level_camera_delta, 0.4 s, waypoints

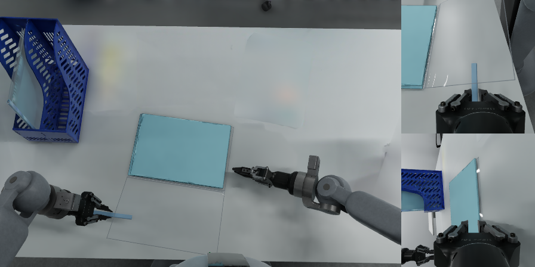R 112 1210 255, -87 39 29, 37 92 -12, 19. L -266 1184 118, 48 88 -6, -13 0 -99, 15. Camera 1249, 0 96 30, 100 0 0

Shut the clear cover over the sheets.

R503511497499500500501 L500500500500500500485
